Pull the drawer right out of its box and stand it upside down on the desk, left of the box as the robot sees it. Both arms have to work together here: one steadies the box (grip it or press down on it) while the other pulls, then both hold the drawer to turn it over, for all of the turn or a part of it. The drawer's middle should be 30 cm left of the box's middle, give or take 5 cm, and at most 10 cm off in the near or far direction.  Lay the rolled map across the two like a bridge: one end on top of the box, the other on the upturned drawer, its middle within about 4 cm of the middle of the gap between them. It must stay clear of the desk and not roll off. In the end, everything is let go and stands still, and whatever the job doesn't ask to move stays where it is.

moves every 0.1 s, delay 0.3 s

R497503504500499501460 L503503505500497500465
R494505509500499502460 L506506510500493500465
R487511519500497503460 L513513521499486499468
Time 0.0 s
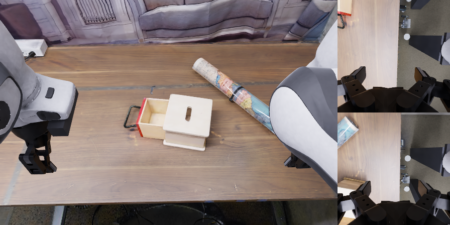C556 R563623310501600500503500400083e566539192 L439623308499600498503498400083e441538191

R480517527499496505460 L520520530498480499477
R472525538498494507469 L528528542497473498486
R468530547497493508479 L532534551496468498495
R465533553496492509488 L534537558495465498500
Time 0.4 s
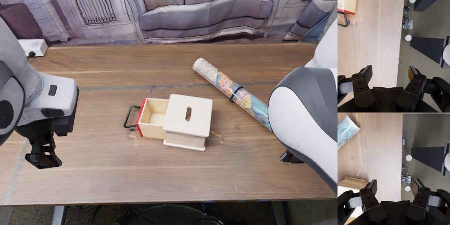C556 R561624313499600502505502400054e566538195 L441625311500600500513500401055e442536195

R465535556496492510500 L535539561494463497500
R465535557495492510500 L535540562494462497500
R466535557496492510500 L536540563495462497500
R466535558496492510500 L536540563495462497500
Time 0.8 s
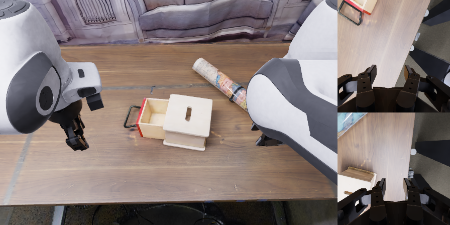C556 R550632326491600500512501401033e566533212 L451634326503600499548498412050e443532214

R466535558497492509500 L537539563495462496500
R466535558497492509500 L537539563496462496500
R466535559497492509500 L537539563496461496500
R469533555498493509500 L534537558496465497500
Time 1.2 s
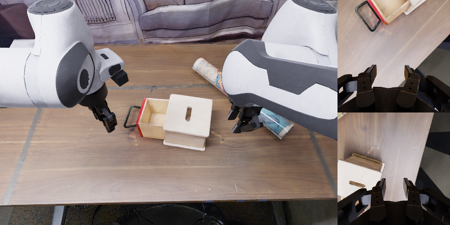C556 R541640338483598497518500402033e565531230 L459643341505600498573495432050e444531234

R472531551498493508500 L531534553496468497500
R477526543498494506500 L526529544497475498500
R480521536499495505500 L522524537498479499500
R484516528499496504500 L517518528498485500500
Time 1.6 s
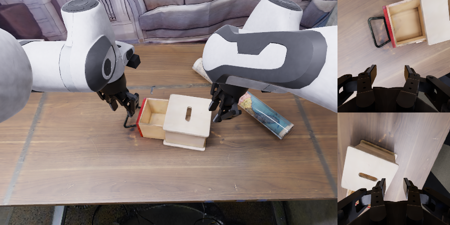C556 R531648351475597493525499403033e562533249 L468653357510599498592490463050e443536252

R487511521500497504500 L512514521499489500500
R491507514500498503500 L507509514499493501500
R493505509 L504507509499496501500
R495503506 L502505506
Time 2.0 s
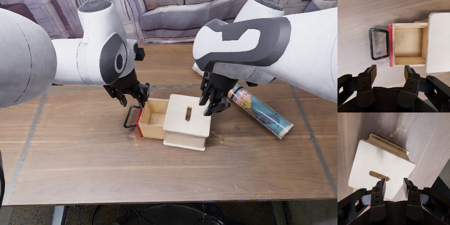C556 R527653359472596491529500404033e559536259 L473658365513599498597487481050e443540263

R495503504 L501505504
R496503504 L501505503
R496503504 L501505502
R496503503 L501505502
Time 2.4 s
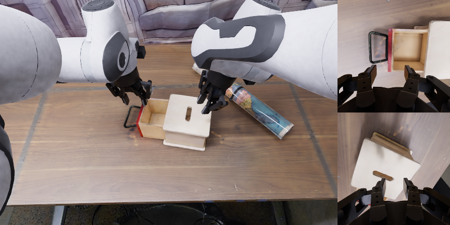C556 R526653360472595491529500404033e559537261 L473658367513599498598487483050e444541265

R497503502 L501504501
R498502501
hold
hold
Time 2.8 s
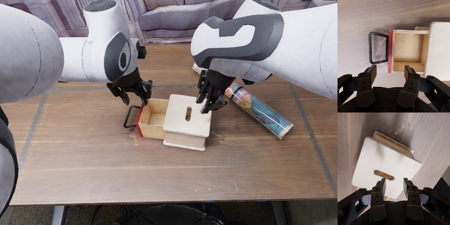C556 R525654360471595491530500404033e559537262 L474659367512599498598488483050e444541266

L499498499
L499498499
L499498498
L500499498
